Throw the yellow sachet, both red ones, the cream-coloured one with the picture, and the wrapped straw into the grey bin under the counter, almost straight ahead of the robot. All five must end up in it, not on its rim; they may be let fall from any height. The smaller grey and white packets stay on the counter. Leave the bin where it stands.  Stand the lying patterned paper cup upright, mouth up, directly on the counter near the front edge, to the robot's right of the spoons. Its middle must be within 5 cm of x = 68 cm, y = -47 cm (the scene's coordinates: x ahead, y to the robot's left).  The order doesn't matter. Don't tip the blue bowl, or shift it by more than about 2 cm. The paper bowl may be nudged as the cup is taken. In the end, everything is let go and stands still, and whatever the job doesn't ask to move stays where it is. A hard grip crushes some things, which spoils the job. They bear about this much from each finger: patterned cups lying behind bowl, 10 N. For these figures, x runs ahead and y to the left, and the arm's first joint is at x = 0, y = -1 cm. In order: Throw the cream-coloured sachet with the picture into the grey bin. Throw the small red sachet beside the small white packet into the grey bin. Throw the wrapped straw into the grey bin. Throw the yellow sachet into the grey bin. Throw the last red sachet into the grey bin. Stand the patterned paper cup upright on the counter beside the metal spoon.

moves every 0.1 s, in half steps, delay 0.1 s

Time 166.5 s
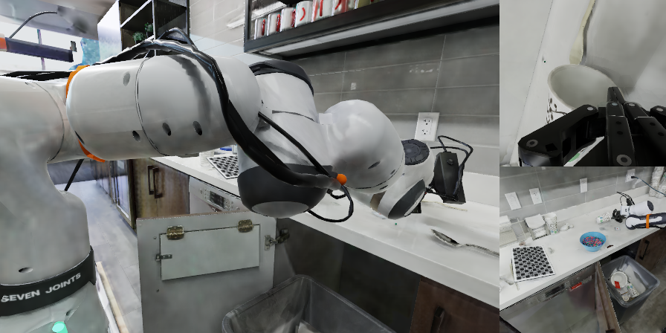C513 R632569435556553564486582444000e507511333

R498496500
R500500502
hold
hold
hold
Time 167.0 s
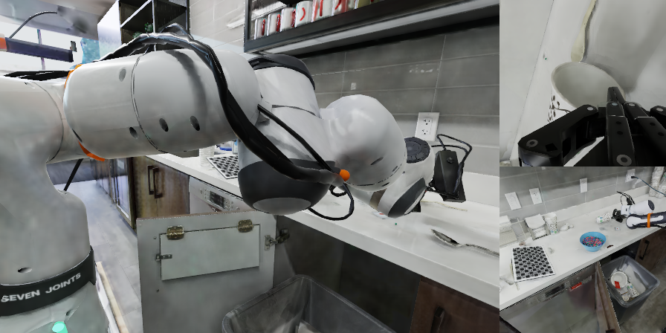C513 R631568435555554564486581444000e507510332

hold
hold
hold
hold
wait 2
R504498501
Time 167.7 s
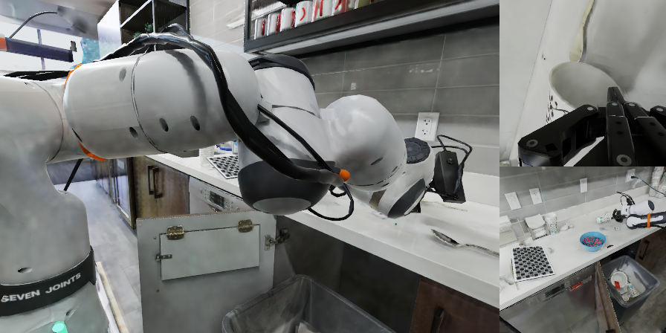C513 R631568435555554564486581443000e507510332

R504498501
R504498501
hold
hold
hold
hold
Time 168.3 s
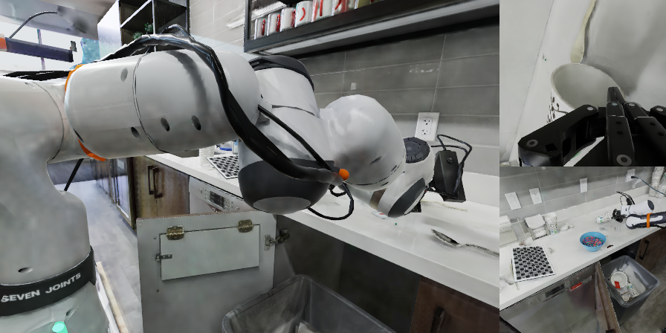C513 R632568435555554564486581443000e507510332

hold
R506496489503502507500
R513492478504504515500
R517486480508506527500
R514480488510506540500
R508476503511508548500
R504476515512508552500
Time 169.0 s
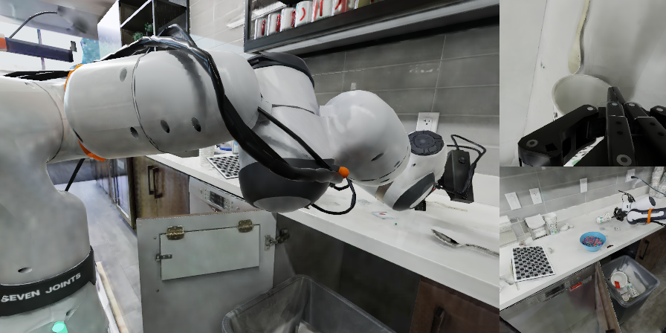C513 R634566433549559564472580447000e507509334

R501480522512510552500
R500482528512512554500
R501490522510510540500
R504498511506508525500
R501510506504506513500
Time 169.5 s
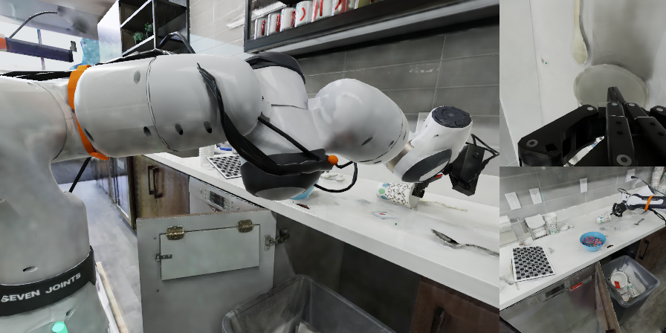C513 R634560438536567565450573454000e506508341

R497522506503504509500
R491524507503502509500
R490522511503502507500
R493518507501502506500
R496514501501502506500e499502506
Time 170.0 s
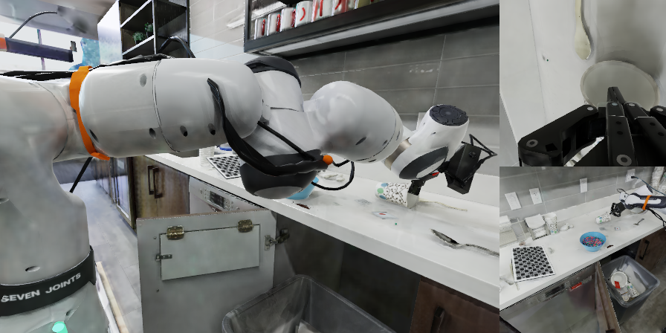C513 R633560440535567566448572454000e506509344

R485522490500504516500
R475530478496506526500
R466532473493508533500
R456534469490508539500
R452532469488512539500
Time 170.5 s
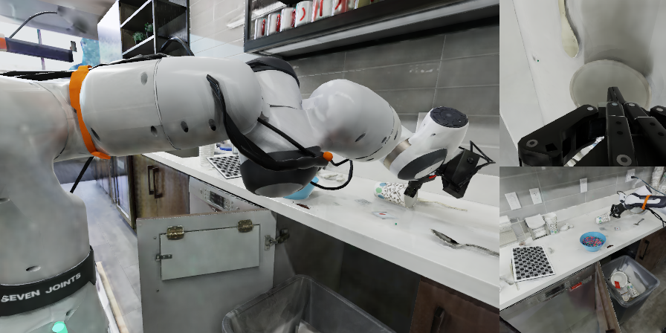C513 R630564439530571564438565457000e506508344

R450532470487514534500
R450534470488516527500
R446536470491514519500
R448536468494514513500
R448536468495514507500
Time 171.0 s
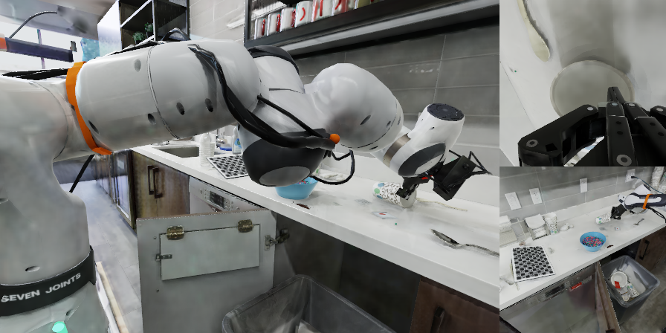C513 R625568438526576559427556460000e506504342

R448534470495516505500
R446532472495514505500
R453522477495510505500
R461514480495504503500e496458471
R474504472494502501500
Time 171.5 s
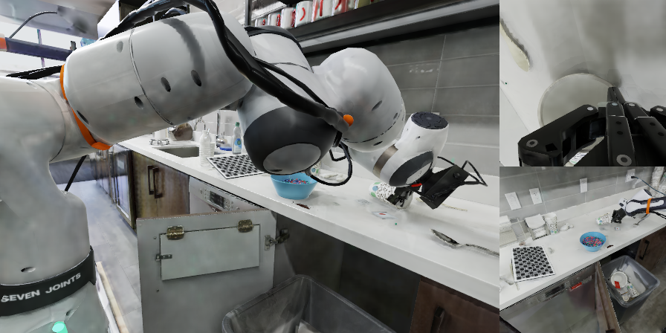C513 R620573435530577557422554468000e506498335

R481498465
R484496459
R484496455
R478468468495502505500
R472440484491504507500
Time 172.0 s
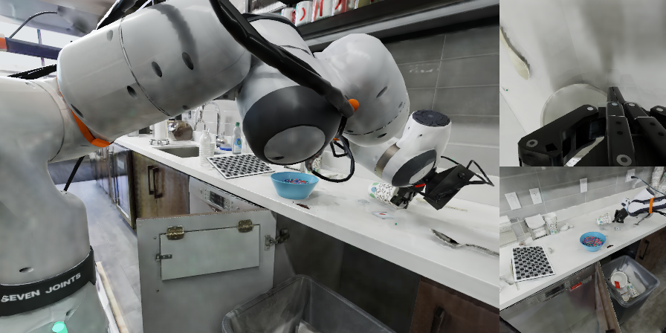C513 R621571429531578555422554468000e505493333

R468414499489506508540
R461402504484508510540
R457410514480508511540
R456424522478510511540
R458464538480510509540
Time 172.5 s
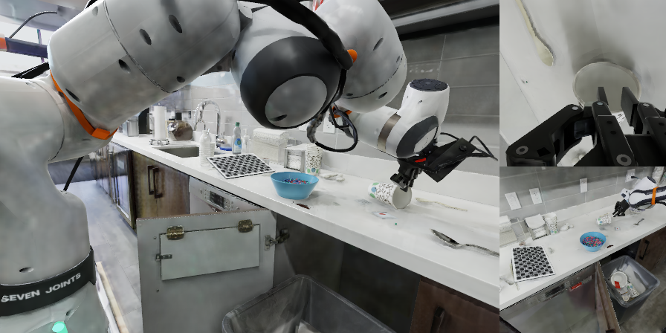C513 R619553432533581549420551469031e503484335

R463498547482510510540
R469522548485508508540
R479530529487506506539
R487530522489504506530
R492528515489504506520
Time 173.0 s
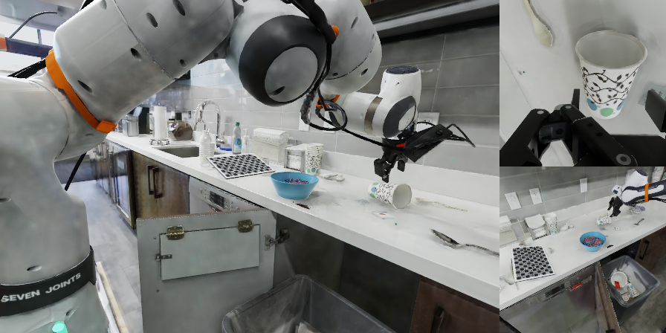C513 R615551441533584543417548470072e500479343

R494526513489504504512
R493526517491504505500
R491530517491504505500
R494532515491502505500
R494532513491502505500
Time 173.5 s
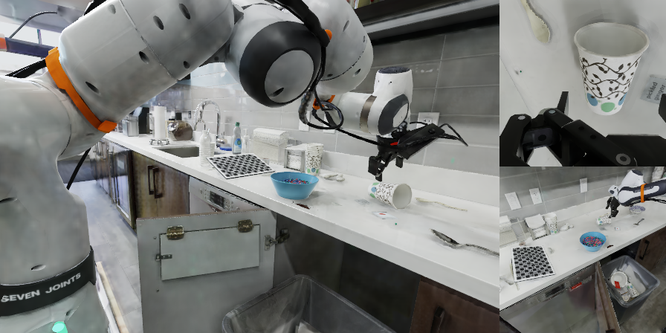C513 R613551445533586540416546470088e499480348

R496534514491502505500
R497532508493502503500
R497530504493502503500
R498530498493502503500
R499528496493502503500
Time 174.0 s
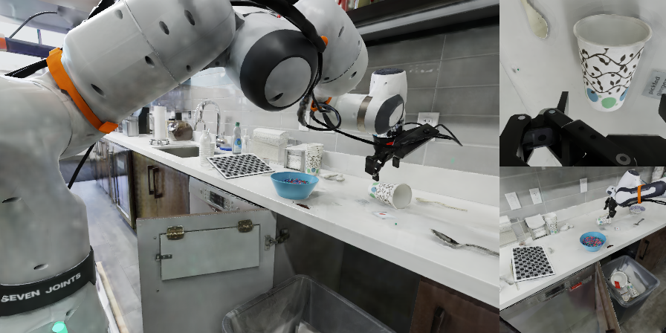C513 R613552448533586538416545470088e499481350

R499528494493502503500
R497528495495500503500
R496526497
R498518500
R498508502
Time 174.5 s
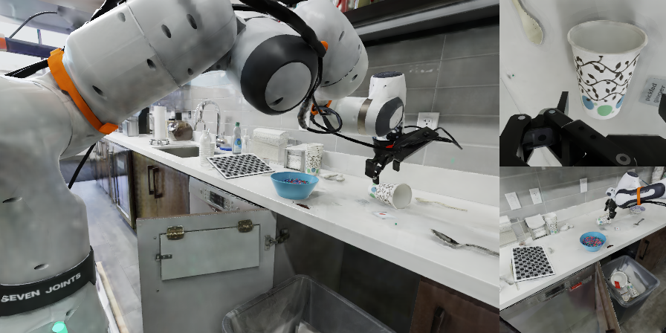C513 R613556447532588536415544470088e499483351

hold
R498494502
R498494500
R498496498
R499500496
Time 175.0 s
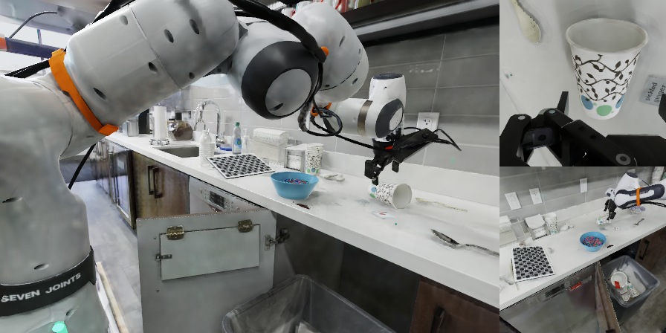C513 R613555447532587537415543470088e500484351

R499500496
R498500498
R496502499
R496502499
hold
R506518501501494496500
R518536505501488490500
